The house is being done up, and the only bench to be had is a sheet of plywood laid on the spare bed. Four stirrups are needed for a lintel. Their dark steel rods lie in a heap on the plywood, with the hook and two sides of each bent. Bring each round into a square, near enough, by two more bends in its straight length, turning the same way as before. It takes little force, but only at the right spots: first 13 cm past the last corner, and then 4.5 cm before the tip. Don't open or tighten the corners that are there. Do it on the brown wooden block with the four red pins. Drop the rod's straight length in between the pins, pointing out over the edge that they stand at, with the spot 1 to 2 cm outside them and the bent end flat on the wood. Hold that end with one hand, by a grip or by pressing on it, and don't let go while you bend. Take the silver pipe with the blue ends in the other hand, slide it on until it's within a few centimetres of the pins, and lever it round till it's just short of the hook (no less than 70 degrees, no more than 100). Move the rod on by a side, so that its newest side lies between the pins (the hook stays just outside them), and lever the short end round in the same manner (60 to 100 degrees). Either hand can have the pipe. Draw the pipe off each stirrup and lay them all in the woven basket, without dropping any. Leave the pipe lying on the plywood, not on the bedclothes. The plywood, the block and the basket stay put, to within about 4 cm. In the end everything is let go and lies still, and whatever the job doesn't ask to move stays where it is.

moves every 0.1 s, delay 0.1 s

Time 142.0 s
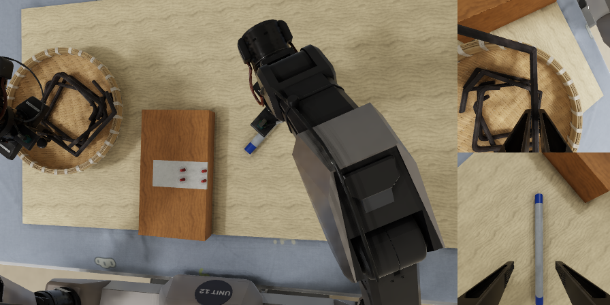C603 R495660263499600499425500567063 L366654256490598484454482413008

R520477459500501499523 L471517503501488500492
R515483469500501499520 L487520501500494500493
R511488478500500499510 L494517499
R506495490500500499505 L498509500
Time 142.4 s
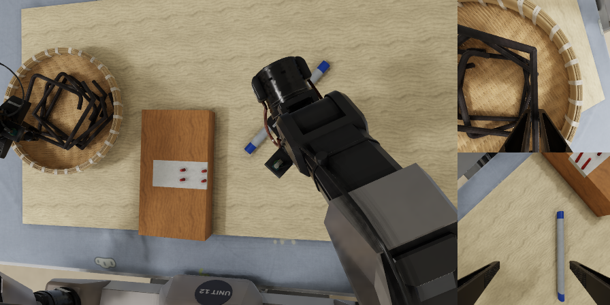C603 R500653251499600500426500567093 L358661256491598483464481409008

R503500495 L499502501
R502503498
R502504498 L499499501
R502504498 L498499502
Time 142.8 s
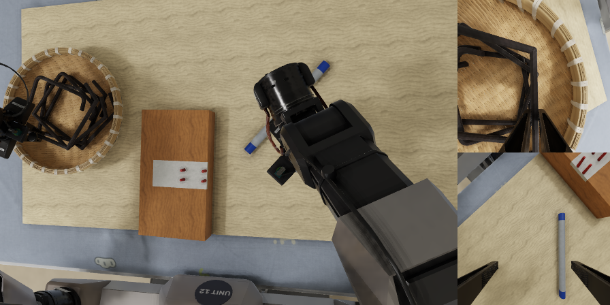C603 R501652250499600500426499567093 L358661255491598483464481409008

R502503499 L498499502
R502503499 L499499502
R501502499
R501501499
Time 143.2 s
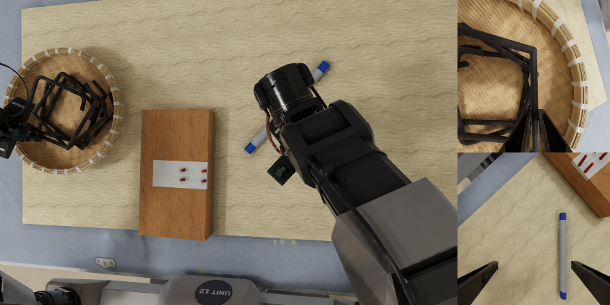C603 R501653250500600500426500567093 L358661256491598483464481409008

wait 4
L500508500
L500516500501500500493
L500520497
L501519494
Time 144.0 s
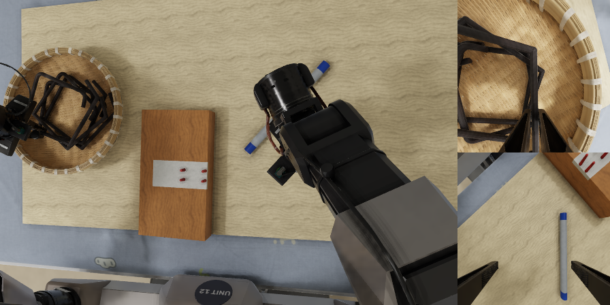C603 R501653250500600499426501567093 L358664257491599486464484408008

L500511496498499499514
L500505498499499499513
L500500498499500500510
L501498497
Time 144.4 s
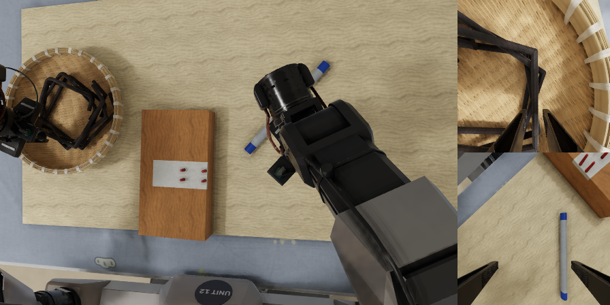C603 R501653249500600499426501567093 L358667257492599486464484408020

L501486497
L500475497
L501463492500500500516
L502458485500500500516
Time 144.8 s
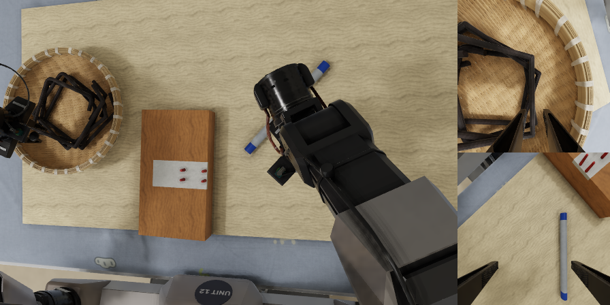C603 R501653249500600499426501567093 L359659256492599485464483408027

L504463468500500500540
L505471457500500500540
L504481459499500500540
L503487470500500500526
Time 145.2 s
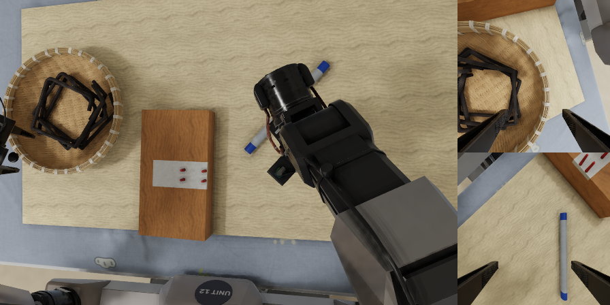C603 R501653249500600499426501567093 L360646243492599485464483408081

L502494485500500500513
L501499492
L500502496
L500503497
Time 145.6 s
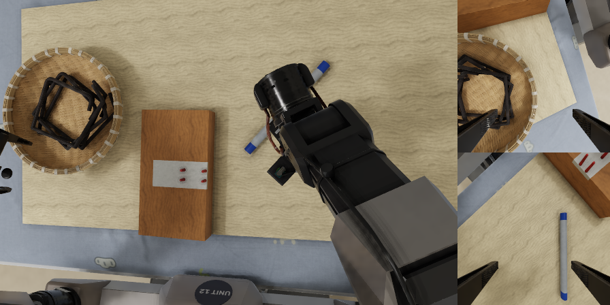C603 R501653249500600499426501567093 L361644240492599487464484408093

L500503497
L500503497
L500502497
L500502498
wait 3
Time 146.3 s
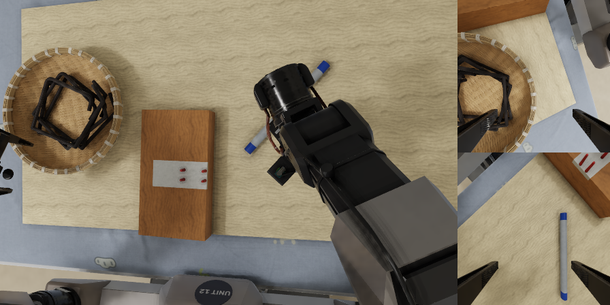C603 R501653249500600499426501567093 L361645239492599485464483408093

hold
hold
hold
hold
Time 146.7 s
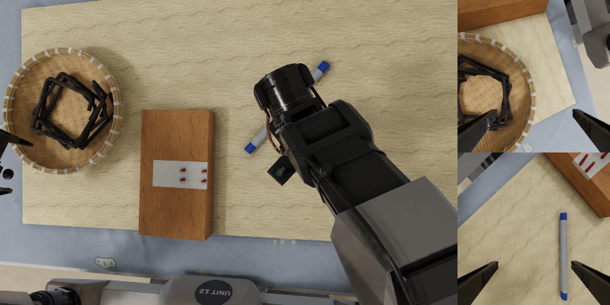C603 R501653249500600499426501567093 L361645239492599485464483408093

hold
hold
hold
hold
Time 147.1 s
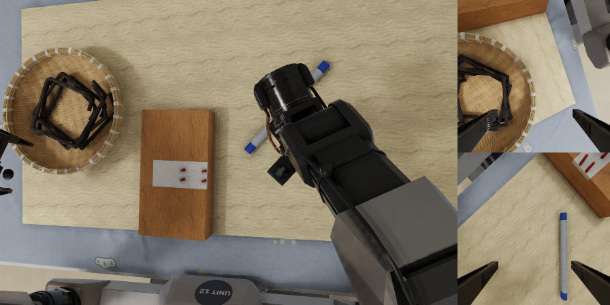C603 R501653249500600499426501567093 L361645239492599485464483408093

hold
hold
hold
